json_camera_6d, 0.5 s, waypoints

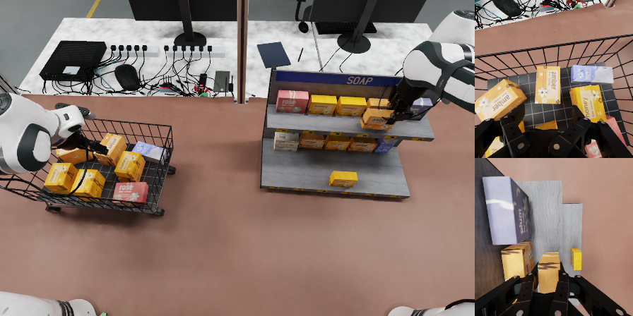R 512 -138 910, -4 55 83, -8 83 -55, 34. L -485 -29 923, 11 24 96, 96 24 -17, 89. Camera 1011, 0 -54 -84
{"right": {"position": [0.512, -0.138, 0.910], "rotation": [0.996, 0.093, -0.012, -0.084, 0.829, -0.553], "gripper": 0.034}, "left": {"position": [-0.485, -0.029, 0.923], "rotation": [0.269, -0.941, 0.205, 0.957, 0.237, -0.169], "gripper": 0.089}}

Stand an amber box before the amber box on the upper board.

{"right": {"position": [0.525, -0.135, 0.907], "rotation": [0.996, 0.074, -0.044, -0.086, 0.838, -0.539], "gripper": 0.000}, "left": {"position": [-0.487, -0.035, 0.928], "rotation": [0.267, -0.943, 0.198, 0.959, 0.240, -0.150], "gripper": 0.089}}
